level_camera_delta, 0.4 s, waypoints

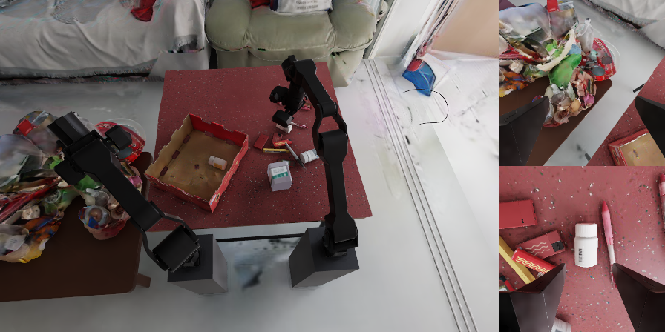R 144 797 663, -6 100 6, 56 -2 83, 48. L -443 631 400, -50 71 50, 70 -2 72, 86. Camera 879, -1 87 49, 100 1 0

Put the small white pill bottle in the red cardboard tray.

R492554504498501499504 L500500500500500500500
